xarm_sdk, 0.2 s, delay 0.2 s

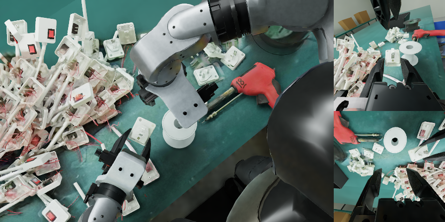R 271 14 149, 8 -9 -99, 1 100 -9, 53. L 244 95 93, 50 -82 -28, -86 -43 -26, 34. Camera 63 165 770, 27 -20 -94, -62 -78 -1
right.set_servo_cartesian([271.1, 13.6, 148.8, -174.6, 4.4, 179.6])
right.set_gripper_position(551)
left.set_servo_cartesian([244.2, 94.5, 93.0, -136.3, -67.5, -104.9])
left.set_gripper_position(354)

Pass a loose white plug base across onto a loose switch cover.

right.set_servo_cartesian([266.9, -3.4, 129.2, -176.5, 2.7, 169.6])
left.set_servo_cartesian([222.5, 98.9, 101.7, -138.7, -70.6, -93.2])
left.set_gripper_position(252)
